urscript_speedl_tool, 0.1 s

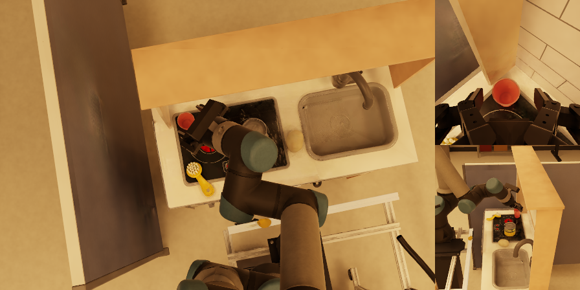R -64 1266 235, -53 76 37, 57 0 82, 68. Camera 1415, 0 99 14, 100 0 0

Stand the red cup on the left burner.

speedl(in_tool([-0.011, 0.001, 0.049, 0.00, 0.00, 0.00]), a=5)
rq_move(51)
